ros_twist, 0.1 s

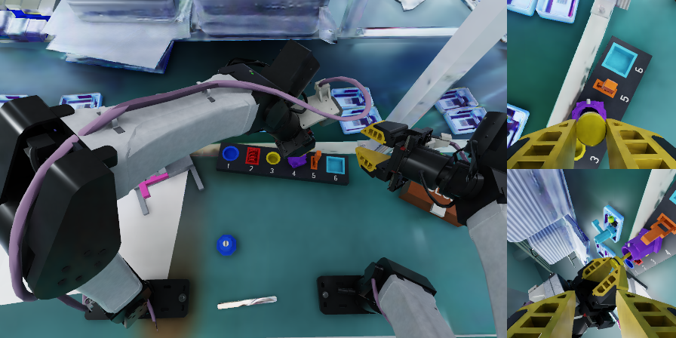R 259 -211 180, 69 58 -43, -57 7 -82, 33. L 303 -108 117, 17 -50 -85, -93 -36 3, 22. Camera 22 2 590, 41 -1 -91, -2 -100 0

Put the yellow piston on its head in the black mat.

right_twist: {linear: {x: 0.000, y: 0.000, z: 0.000}, angular: {x: 0.00, y: 0.00, z: 0.00}}
right_gripper: {position: 0.034}
left_twist: {linear: {x: -0.001, y: 0.000, z: 0.139}, angular: {x: 0.03, y: 0.03, z: 0.00}}
left_gripper: {position: 0.007}
